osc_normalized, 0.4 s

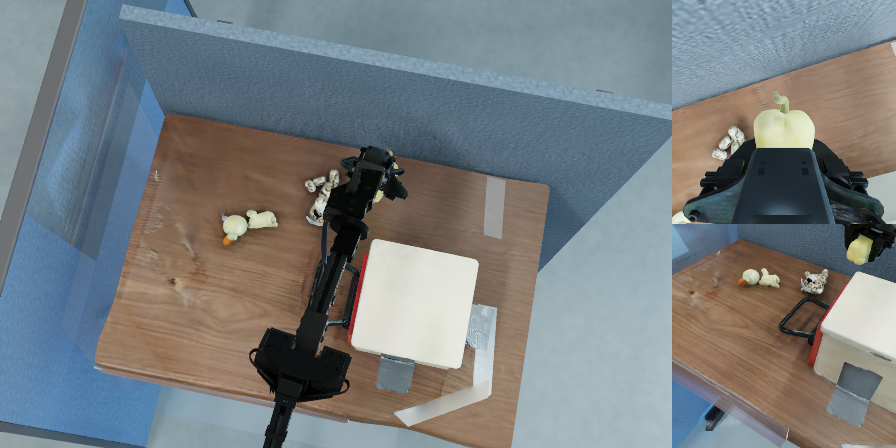R 501 -40 104, 28 -2 -96, -24 -97 -5, 40. Camera 100 -92 1372, 25 7 -97, 26 -97 0

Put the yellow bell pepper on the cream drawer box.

[-0.515, -0.276, 0.176, -0.005, 0.021, 0.132, 1.00]
